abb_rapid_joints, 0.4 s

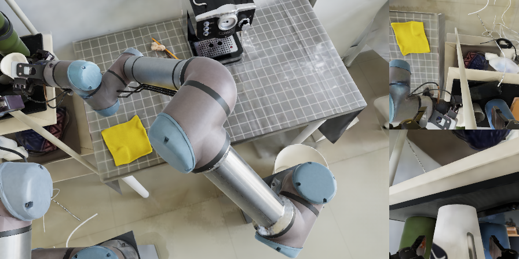R joints 125 -42 77 -191 -76 -6, 636 380 946, 59 71 -40, -77 64 0, 88. L joints 71 -126 112 -103 -81 -14, 377 357 1158, 48 0 -88, 3 100 1, 88. Camera -25 50 1743, 33 -13 -93, -36 -93 0
T_ROB_R: MoveAbsJ [124.7,-41.7,77.2,-190.9,-75.6,-5.6], vmax, fine, tool0;
T_ROB_R: g_MoveTo 87.6;
T_ROB_L: MoveAbsJ [71.1,-126.0,111.8,-102.7,-81.4,-14.4], vmax, fine, tool0;
T_ROB_L: g_MoveTo 87.6;

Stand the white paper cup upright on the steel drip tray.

T_ROB_R: MoveAbsJ [124.7,-41.8,77.5,-191.2,-75.7,-5.8], vmax, fine, tool0;
T_ROB_R: g_MoveTo 47.2;
